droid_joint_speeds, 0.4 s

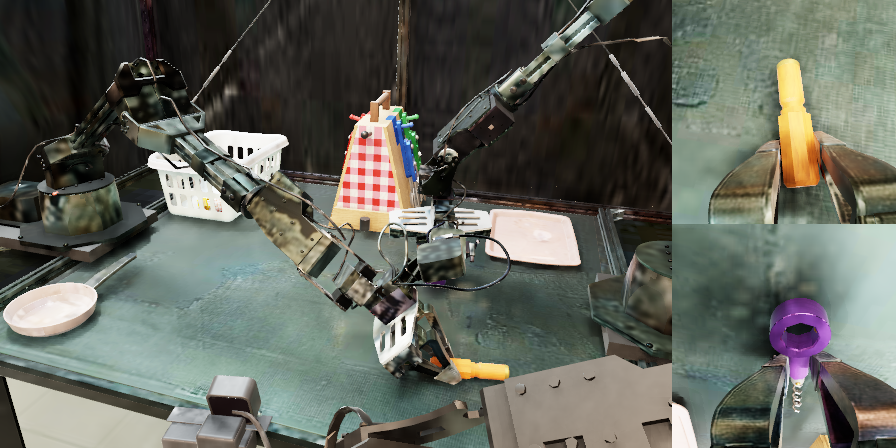R joints -5 11 37 -20 38 -97, 78 -144 14, 20 5 -98, -28 96 -1, 13. L joints -22 58 -36 49 35 -67, -172 -203 15, 16 -74 -66, -98 -21 0, 21. Camera -727 -251 432, 87 29 -40, 32 -95 0

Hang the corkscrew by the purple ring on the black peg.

[0.00, 0.00, 0.00, 0.00, 0.00, 0.00, 1.00, 0.00, -0.05, -0.01, -0.06, 0.04, 0.07, 1.00]
